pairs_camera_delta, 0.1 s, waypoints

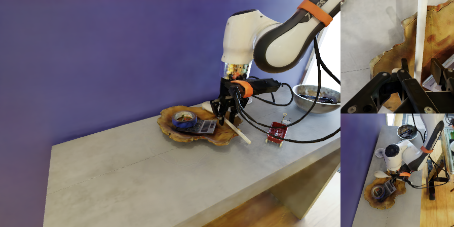R 203 26 651, 3 85 53, -96 17 -23, 37. Camera 436, -2 -84 -54

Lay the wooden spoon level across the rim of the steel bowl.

position x=+2 y=-1 z=+0 rotation rx=+0.2 ry=-0.3 rz=+0.0 grip=-37
